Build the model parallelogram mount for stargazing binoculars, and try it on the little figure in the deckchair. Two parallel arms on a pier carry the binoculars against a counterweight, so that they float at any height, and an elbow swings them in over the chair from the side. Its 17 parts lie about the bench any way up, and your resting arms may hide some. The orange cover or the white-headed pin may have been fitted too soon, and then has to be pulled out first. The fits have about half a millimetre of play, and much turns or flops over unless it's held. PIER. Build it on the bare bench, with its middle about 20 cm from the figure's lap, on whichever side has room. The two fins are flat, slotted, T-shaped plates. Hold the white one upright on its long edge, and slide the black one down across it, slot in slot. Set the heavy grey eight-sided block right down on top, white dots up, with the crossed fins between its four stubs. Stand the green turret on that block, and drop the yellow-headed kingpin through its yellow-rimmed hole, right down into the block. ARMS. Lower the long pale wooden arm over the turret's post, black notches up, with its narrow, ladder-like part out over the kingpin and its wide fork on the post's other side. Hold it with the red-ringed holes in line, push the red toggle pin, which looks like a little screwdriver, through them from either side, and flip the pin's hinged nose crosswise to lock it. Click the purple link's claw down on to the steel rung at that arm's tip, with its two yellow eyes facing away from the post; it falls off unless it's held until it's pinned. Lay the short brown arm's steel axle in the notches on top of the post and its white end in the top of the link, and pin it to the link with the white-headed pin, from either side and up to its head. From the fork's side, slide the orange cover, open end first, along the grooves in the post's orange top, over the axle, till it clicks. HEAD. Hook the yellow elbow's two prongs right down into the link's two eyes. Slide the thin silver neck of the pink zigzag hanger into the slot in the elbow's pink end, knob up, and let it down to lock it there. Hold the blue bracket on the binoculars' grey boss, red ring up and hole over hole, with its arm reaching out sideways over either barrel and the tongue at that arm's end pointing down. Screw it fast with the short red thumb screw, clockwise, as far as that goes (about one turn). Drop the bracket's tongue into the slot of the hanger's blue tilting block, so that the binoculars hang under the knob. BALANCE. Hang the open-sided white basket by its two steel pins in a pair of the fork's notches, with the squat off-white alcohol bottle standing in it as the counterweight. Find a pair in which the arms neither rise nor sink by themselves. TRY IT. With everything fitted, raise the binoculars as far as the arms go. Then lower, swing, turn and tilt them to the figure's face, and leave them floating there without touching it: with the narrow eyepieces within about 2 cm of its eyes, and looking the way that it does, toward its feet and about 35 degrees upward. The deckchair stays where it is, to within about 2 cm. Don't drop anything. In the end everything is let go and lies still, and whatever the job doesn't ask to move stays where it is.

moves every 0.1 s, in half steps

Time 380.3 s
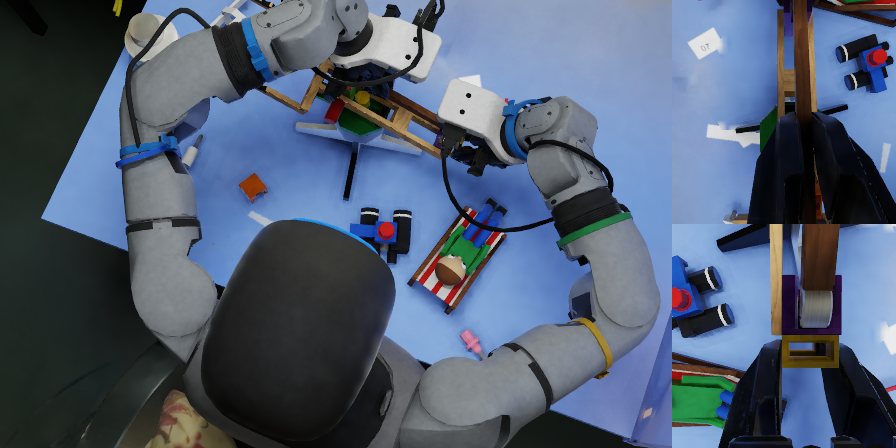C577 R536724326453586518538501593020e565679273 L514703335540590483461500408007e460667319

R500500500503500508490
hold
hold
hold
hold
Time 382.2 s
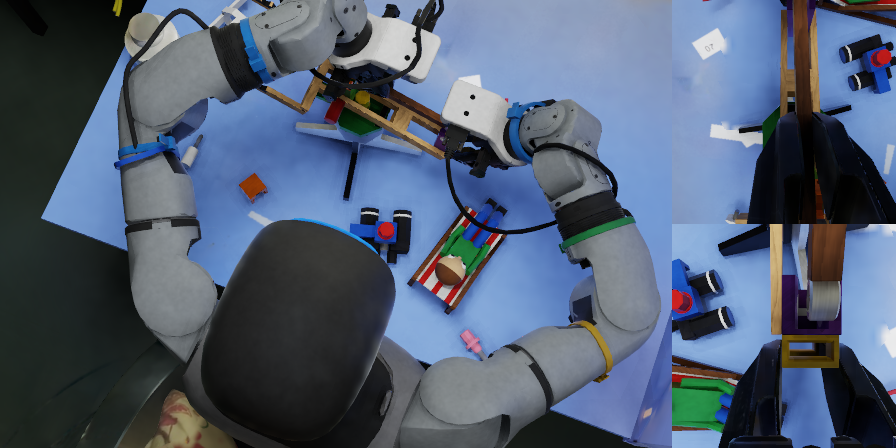C577 R536724326451585519538502592020e565680273 L514703336541590485461502408007e460667319

L501500496
hold
hold
hold
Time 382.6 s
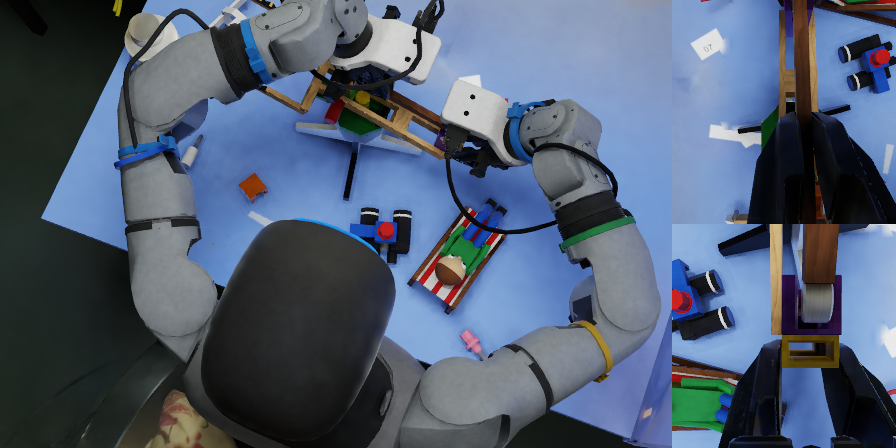C577 R536724326451585519538502592020e565680273 L514703335540590485461502408007e460667319

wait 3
L500506500
L500510500
L500516500
L500520500
L499518498
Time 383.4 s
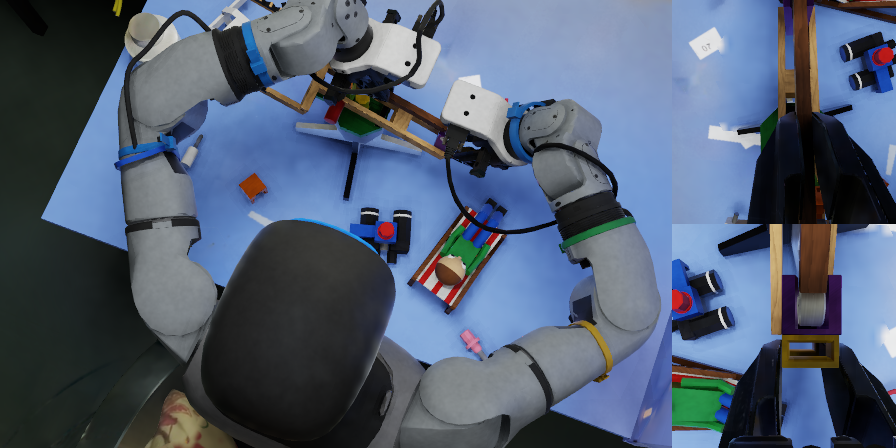C577 R536724326451585519538502593020e565680273 L514705335540590485460502408007e460668319

L499516498
L499514498
L499514498
L499512498
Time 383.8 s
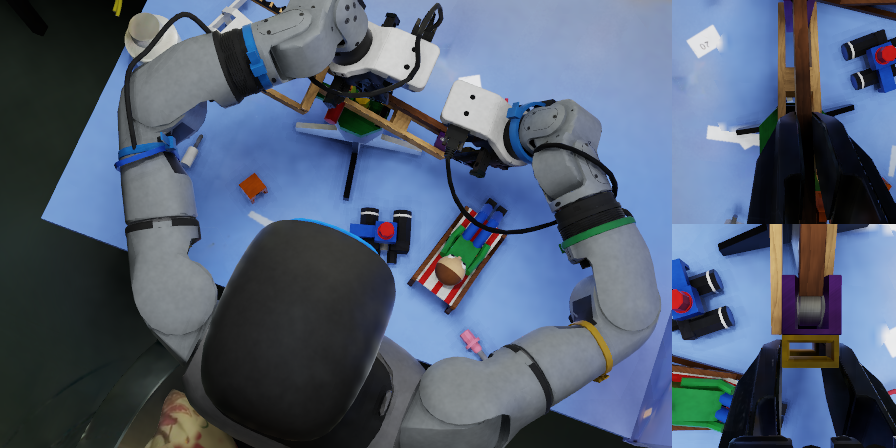C577 R536724326451585519538502592020e565680273 L514707335540590485461503408007e459669319

L499508498e500494500
L500506500e502494499
L499506498
L499506498
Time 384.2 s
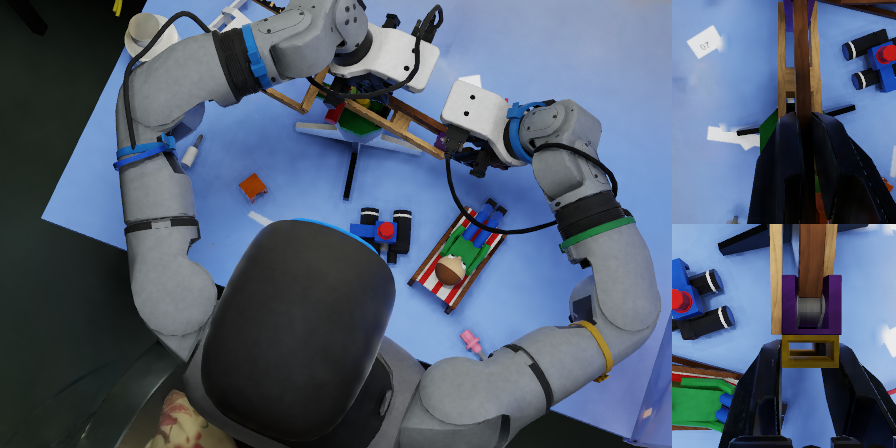C577 R536724326451585518538502592020e565680273 L514707335540590486460503408007e459668319

L499506498
L499504498
L499504498
L500500500
hold
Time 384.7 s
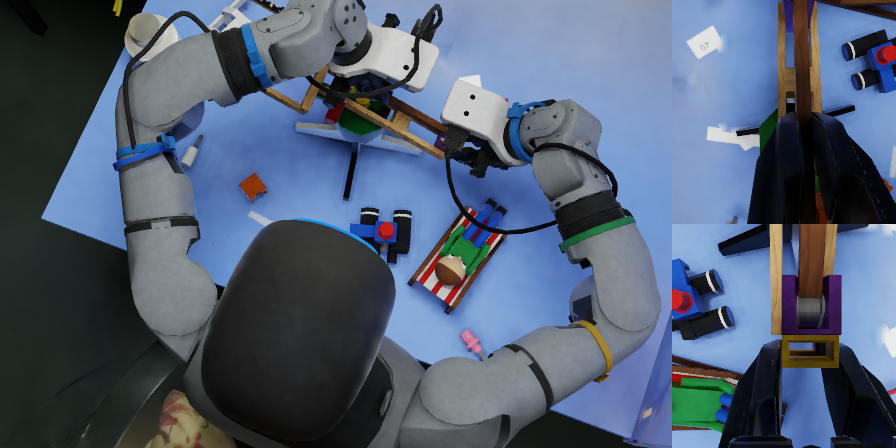C577 R536724326451585519538502592020e565680273 L514707335540590485460502408007e459668319

hold
hold
hold
L500500500502500499514
L500500500502500499512
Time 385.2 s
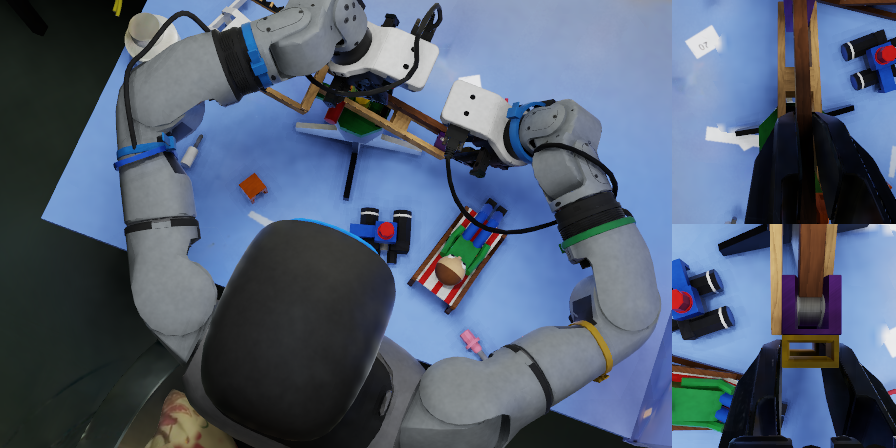C577 R536724326451585519538502593020e565680273 L514707335540590485460502408013e459668319

L500500500502500499509
hold
hold
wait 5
L496490501500500500526
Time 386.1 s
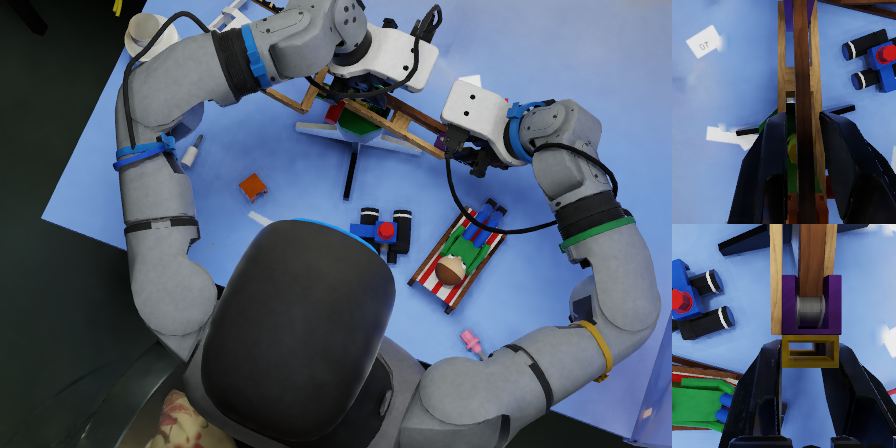C577 R536724326451585519538502593020e565680273 L514707335540590485460503408023e459668319

L492480503500500500526
L487470505500500500515
L487466506
L487466500497502499500
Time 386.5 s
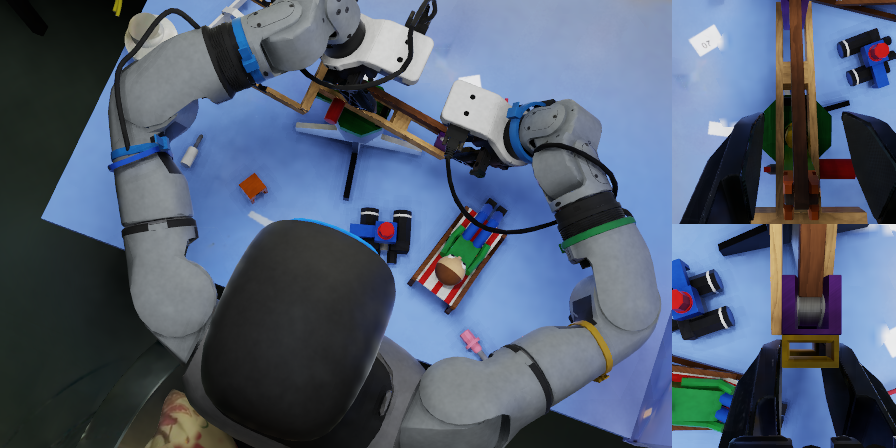C577 R536724326451585519538502593020e565680273 L512703335541590484460502408043e458666319

L489466493495504498500
L497468465485510494500
L507470440478514491500
L516472406464522487500
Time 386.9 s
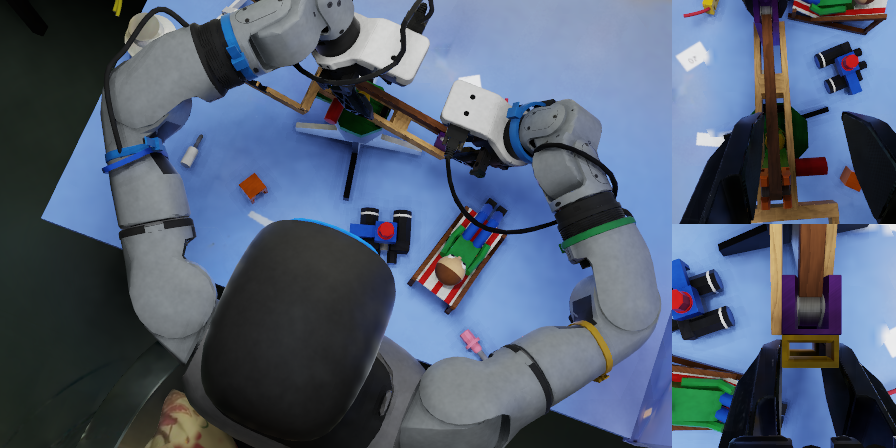C577 R536724326451585519538502593020e565680273 L512698329543587474455495411043e456665318

L522472385456528483500e497496499
L523470370449530480500e496504499
L521468364444528479500
L513458365442522473500
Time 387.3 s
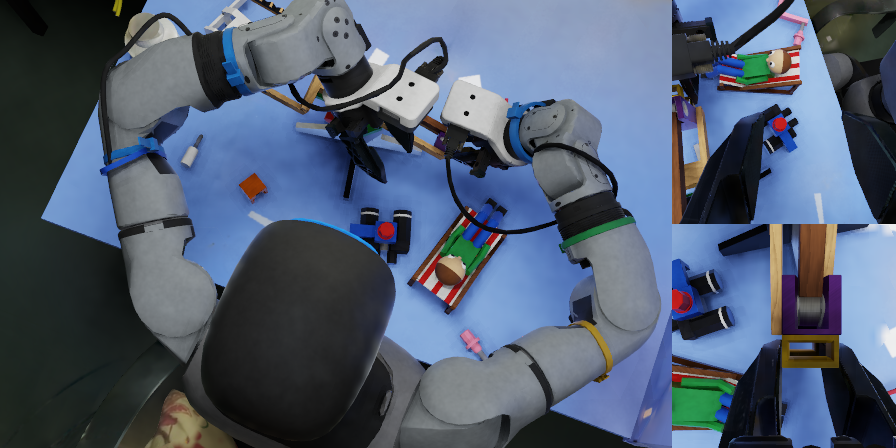C577 R536724326451585519538502593020e565680273 L516693308546569444441477423043e455666318

L506450369440518468500
L500446390445506464500
L499448411452496464500
L498454444459482466500
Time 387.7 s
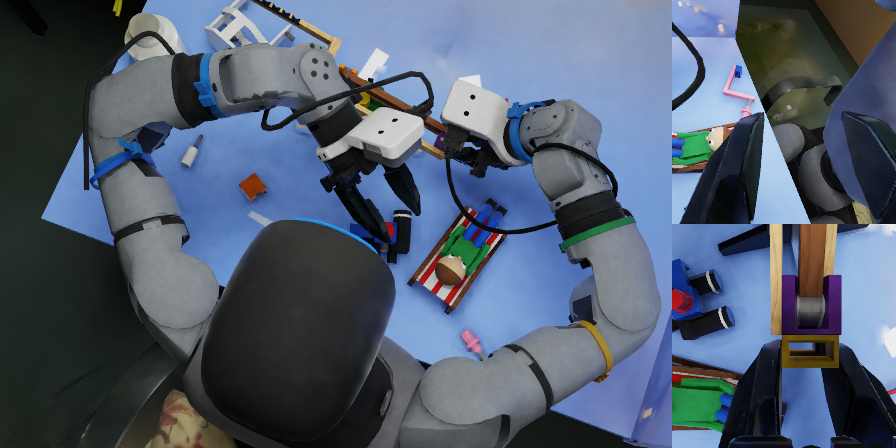C577 R536724326451585519538502593020e565680273 L516687292557539428435467431043e448674317

L498462463464474468500
L495478491470460474500
L492490509473450477500
L488510532480442486500e422526444
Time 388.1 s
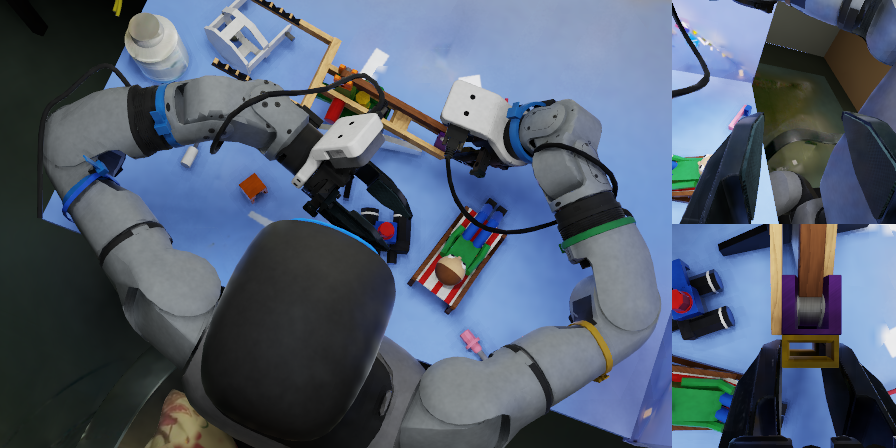C577 R536724326451585519538502593020e565680273 L514686292579519442451461422043e436678311

L487520542483438489500e429514440
L478532552490436497500
L469538557494436502500
L461546553496442506500
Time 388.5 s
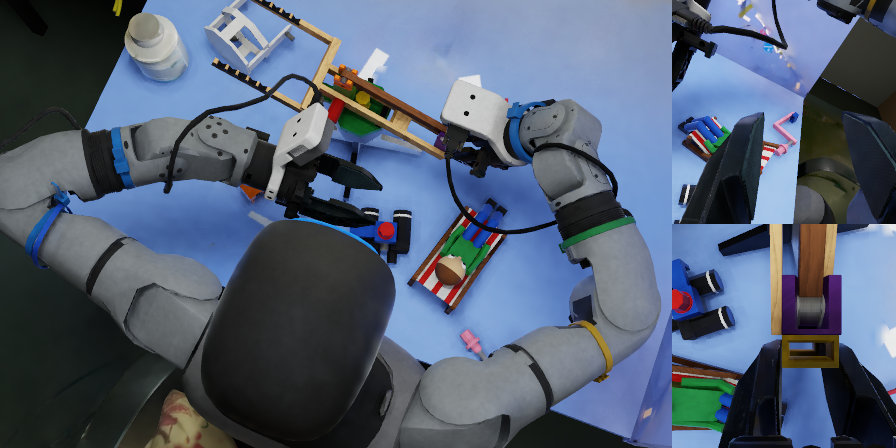C577 R536724326451585519538502593020e565680273 L509694302595518476487455412043e425676300

L457550553498446507500
L449556554500446513500
L442564554500446517500
L429572552499444522500
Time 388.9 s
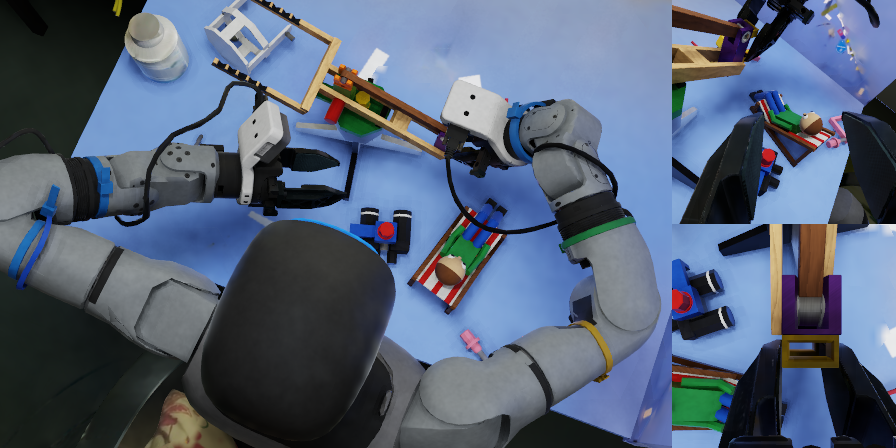C577 R536724326451585519538502593020e565680273 L500705311596528509521456413043e422666293

L418578549500444525500
L405582543500444530500
L398582537500446532500
L388582532502448535500
